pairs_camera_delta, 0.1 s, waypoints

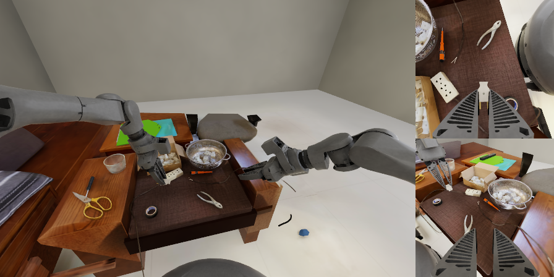R 150 143 682, -58 33 74, 61 -42 67, 35. L -197 183 738, 23 81 55, 0 56 -83, 20. Base. Camera 668, 0 -84 -54

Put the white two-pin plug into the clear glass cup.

R: position x=+0 y=+0 z=+0 rotation rx=+0.0 ry=+0.1 rz=+0.0 grip=+1 | L: position x=-46 y=-33 z=+3 rotation rx=+0.7 ry=-14.1 rz=-10.2 grip=-11 | base forward=+0 left=+0 turn_left=+0.0
